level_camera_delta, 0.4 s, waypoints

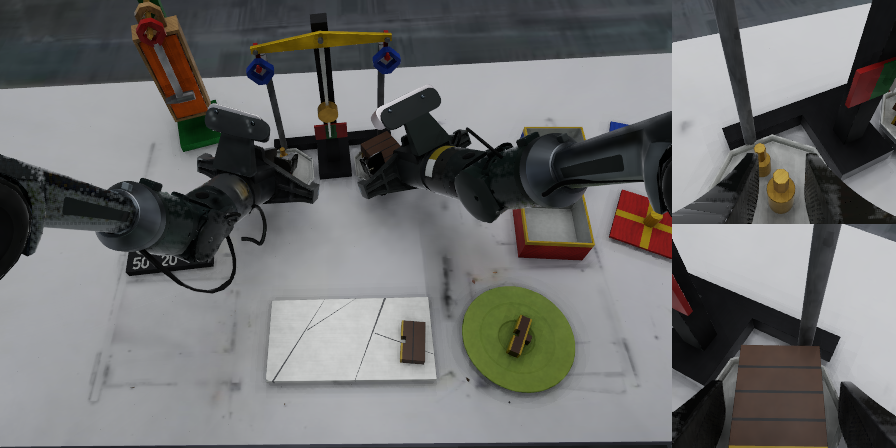R 41 532 437, -41 61 68, 86 1 51, 64. L -111 509 421, 32 51 80, 93 -1 -37, 25. Camera 569, -6 85 52, 100 7 0

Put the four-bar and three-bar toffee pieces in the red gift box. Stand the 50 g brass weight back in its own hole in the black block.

R495504503502500501490 L500505504499500501490
